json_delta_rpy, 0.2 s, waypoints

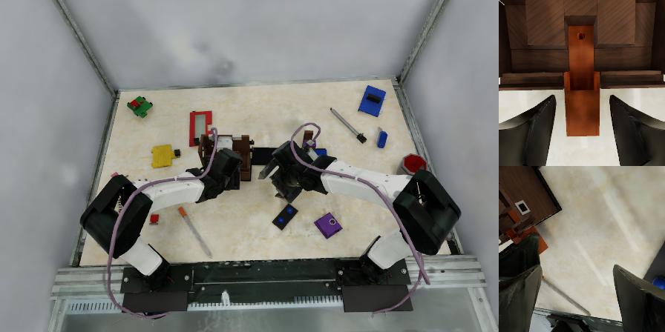R 254 -33 93, 46 29 -84, -55 -64 -53, 75. L 306 110 50, 70 -7 -71, -8 -100 1, 55. Camera -194 7 963, 51 2 -86, -2 -100 -4

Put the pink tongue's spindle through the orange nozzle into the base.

{"right": {"position": {"x": 0.2, "y": -0.2, "z": 0.0}, "rotation": {"roll": 0.0, "pitch": 0.0, "yaw": -0.1}, "grip": 0.82}, "left": {"position": {"x": -23.2, "y": 2.3, "z": 29.5}, "rotation": {"roll": 0.3, "pitch": 0.2, "yaw": -0.2}, "grip": 0.61}}
